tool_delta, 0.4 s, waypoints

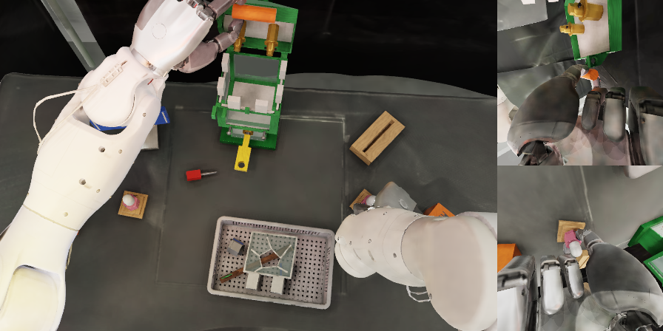R 252 924 210, -9 98 16, -93 -3 -37, 26, tips -47 -76 198, -45 -112 198, -25 -77 96, -5 -80 91, 13 -87 82. L -13 572 422, 70 39 59, 7 -87 49, 17, tips -42 82 193, -43 109 194, -25 77 98, -4 79 93, 14 85 83. Camera 950, 0 95 30, 100 0 0

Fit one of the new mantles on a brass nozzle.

R497501485500500500485t500500500i500500500r500500500 L500500500500500500483t500500500i500500500m500500500r500500500
